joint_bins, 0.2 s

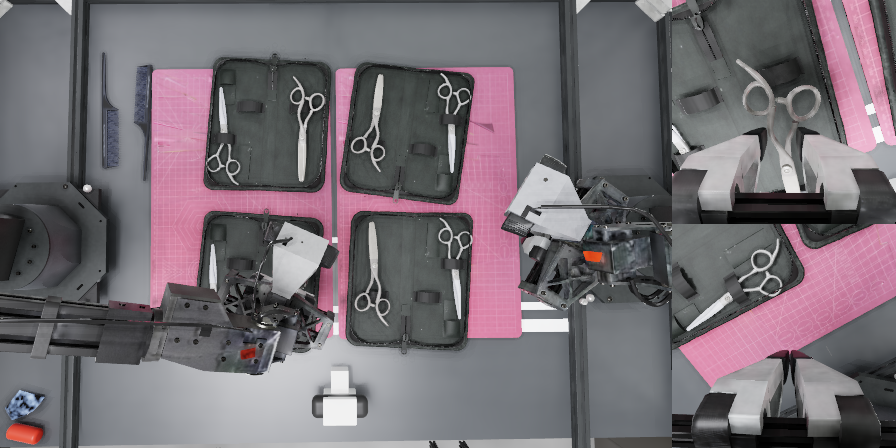R joints 4 -29 50 -6 64 40, 1 -260 133, 9 14 -99, 85 -53 0, 0. L joints -14 16 14 7 61 -83, -76 83 66, 11 1 -99, -41 -91 -5, 23. Camera -3 1 700, 5 0 -100, -1 -100 0

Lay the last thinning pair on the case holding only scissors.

128 128 128 128 128 128 0 133 132 132 129 124 118 0
